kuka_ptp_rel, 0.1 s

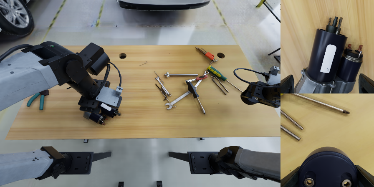R joints -37 88 60 -46 -2 -10, 261 -501 89, 25 -14 -96, -45 -89 1, 63. L joints -32 88 70 -70 4 70, 224 157 122, 0 -8 -100, -98 21 -2, 79. Camera 55 5 547, 44 -1 -90, 0 -100 1

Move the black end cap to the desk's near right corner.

R: PTP_REL {A1 -2.08, A2 1.74, A3 -0.83, A4 2.45, A5 -0.47, A6 -1.59}
R: GRIP(45.3)
L: PTP_REL {A1 -0.56, A2 0.95, A3 0.10, A4 0.35, A5 0.39, A6 1.58}
L: GRIP(77.9)
